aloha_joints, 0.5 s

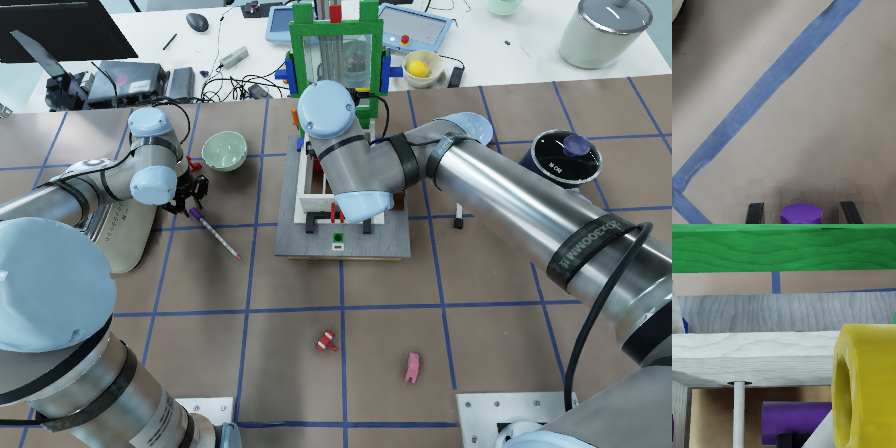R joints 114 -68 92 -138 -102 25, 623 -10 203, 42 -2 -91, -6 -100 0, 18. L joints -78 -121 -99 -55 100 -32, 599 420 21, -13 16 -98, 70 -68 -21, 37. Camera 182 -28 795, 41 4 -91, -2 -100 -6
[-1.357, -2.112, -1.721, -0.956, 1.754, -0.565, 0.43, 1.987, -1.178, 1.599, -2.403, -1.780, 0.434, 0.20]

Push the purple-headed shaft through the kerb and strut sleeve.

[-1.356, -2.115, -1.722, -0.953, 1.755, -0.565, 0.00, 1.987, -1.178, 1.598, -2.403, -1.780, 0.434, 0.00]
